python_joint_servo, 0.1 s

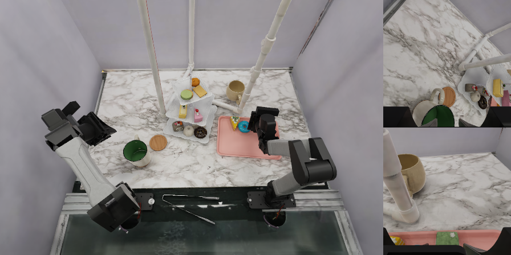R joints 7 88 24 38 13 7, 371 -292 44, 90 -11 -43, -13 -99 -1, 52. L joints 40 61 69 -70 38 -2, 210 344 243, 68 -23 -69, 31 -77 56, 32. Camera -167 42 961, 49 -1 -87, -1 -100 0
right.servo_j([0.121, 1.533, 0.423, 0.655, 0.225, 0.124])
right.gripper.move(0.052)
left.servo_j([0.700, 1.063, 1.212, -1.220, 0.662, -0.039])
left.gripper.move(0.032)

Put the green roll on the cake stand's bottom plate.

right.servo_j([0.113, 1.590, 0.438, 0.676, 0.218, 0.114])
right.gripper.move(0.051)
